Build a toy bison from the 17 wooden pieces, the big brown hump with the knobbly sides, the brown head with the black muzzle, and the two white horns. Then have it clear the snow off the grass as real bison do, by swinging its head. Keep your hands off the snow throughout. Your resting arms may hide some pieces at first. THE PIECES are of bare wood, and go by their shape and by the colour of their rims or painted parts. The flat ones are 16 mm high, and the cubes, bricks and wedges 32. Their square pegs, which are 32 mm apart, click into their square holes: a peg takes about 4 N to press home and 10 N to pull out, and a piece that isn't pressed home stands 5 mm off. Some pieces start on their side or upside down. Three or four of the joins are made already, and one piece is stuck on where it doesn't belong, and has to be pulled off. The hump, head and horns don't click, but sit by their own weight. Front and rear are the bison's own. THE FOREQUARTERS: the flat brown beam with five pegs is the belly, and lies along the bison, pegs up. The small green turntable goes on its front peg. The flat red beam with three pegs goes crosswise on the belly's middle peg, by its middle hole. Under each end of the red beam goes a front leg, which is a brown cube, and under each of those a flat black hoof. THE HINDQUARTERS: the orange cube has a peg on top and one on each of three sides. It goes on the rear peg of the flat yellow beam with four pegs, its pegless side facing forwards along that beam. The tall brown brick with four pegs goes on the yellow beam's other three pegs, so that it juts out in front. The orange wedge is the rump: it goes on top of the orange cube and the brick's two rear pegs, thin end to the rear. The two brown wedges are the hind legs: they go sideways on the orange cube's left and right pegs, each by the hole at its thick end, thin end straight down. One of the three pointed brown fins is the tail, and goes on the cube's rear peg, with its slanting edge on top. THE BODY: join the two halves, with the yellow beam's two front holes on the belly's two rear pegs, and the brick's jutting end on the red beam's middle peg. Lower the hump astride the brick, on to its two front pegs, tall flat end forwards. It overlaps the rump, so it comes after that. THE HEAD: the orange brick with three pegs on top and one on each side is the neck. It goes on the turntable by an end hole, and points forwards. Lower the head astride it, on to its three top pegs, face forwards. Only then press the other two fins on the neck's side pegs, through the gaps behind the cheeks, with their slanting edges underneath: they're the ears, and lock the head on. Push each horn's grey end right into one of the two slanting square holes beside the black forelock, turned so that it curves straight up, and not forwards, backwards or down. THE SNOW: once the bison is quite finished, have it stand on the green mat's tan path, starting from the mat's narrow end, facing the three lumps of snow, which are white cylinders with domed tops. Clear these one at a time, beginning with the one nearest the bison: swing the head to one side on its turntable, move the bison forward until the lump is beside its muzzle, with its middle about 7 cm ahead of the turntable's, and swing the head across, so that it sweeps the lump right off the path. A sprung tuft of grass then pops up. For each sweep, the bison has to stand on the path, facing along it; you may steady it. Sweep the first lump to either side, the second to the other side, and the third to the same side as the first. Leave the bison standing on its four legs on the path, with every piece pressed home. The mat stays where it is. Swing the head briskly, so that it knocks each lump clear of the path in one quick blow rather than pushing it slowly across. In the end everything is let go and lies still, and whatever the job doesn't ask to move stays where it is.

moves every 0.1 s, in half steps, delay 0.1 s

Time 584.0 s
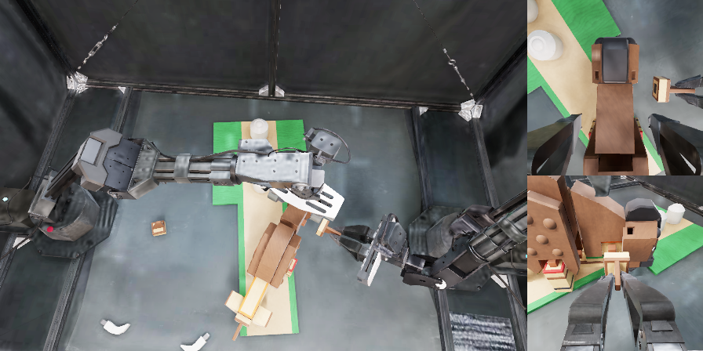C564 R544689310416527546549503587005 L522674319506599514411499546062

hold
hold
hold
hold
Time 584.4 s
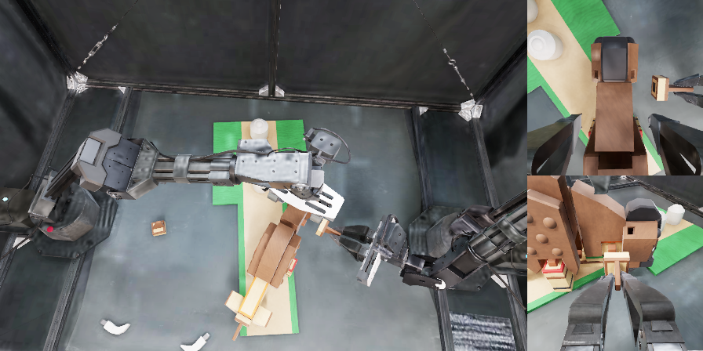C564 R544689310415527546548502587005 L522674319506599514411499546062

hold
L502516501
L501530506
L500538507
L499528506
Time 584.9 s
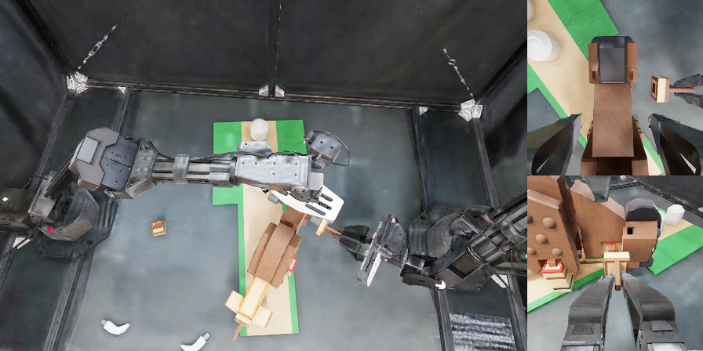C564 R544689310415527546549502587005 L523676318507599514412499547062

L499524509
L500522512
L498524511499496502500
L500522512
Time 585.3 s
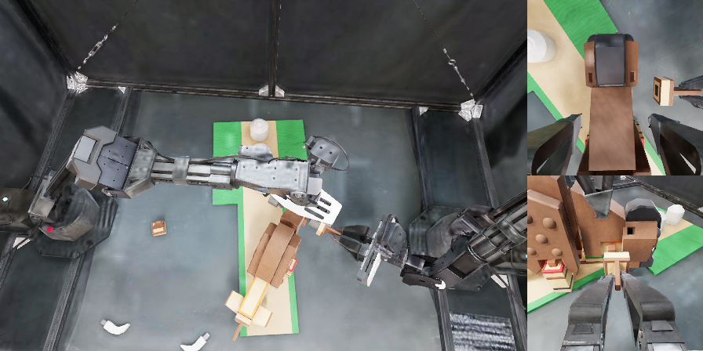C564 R544689310415527546549503587005 L523680318507599514412499548062

L498520511
L499522513499494502500
L499522513499494502500
L499516513499494502484
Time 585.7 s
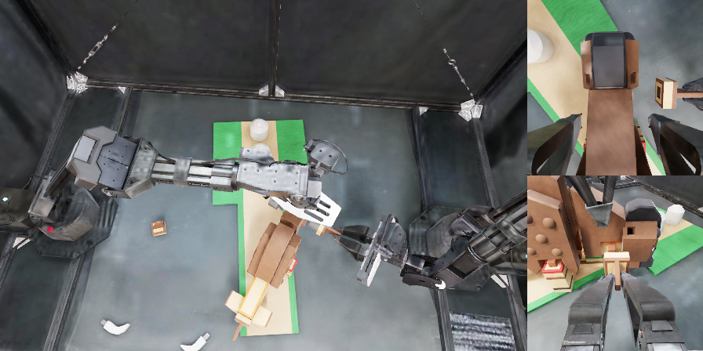C564 R544689310415527546549503587005 L523683318506599514412499548062

L496512514499494502484
L498510515499494502491
L498506515499494502500
L499504513
